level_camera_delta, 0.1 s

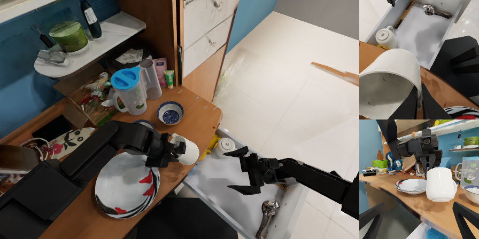R 152 531 120, -98 -19 1, 1 0 100, 98. L -21 521 152, 60 79 -10, -20 3 -98, 6. Base. Camera 646, -1 86 50, 100 2 0

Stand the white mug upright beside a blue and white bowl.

R500500500500500500501 L502501509503502515494 B500500500
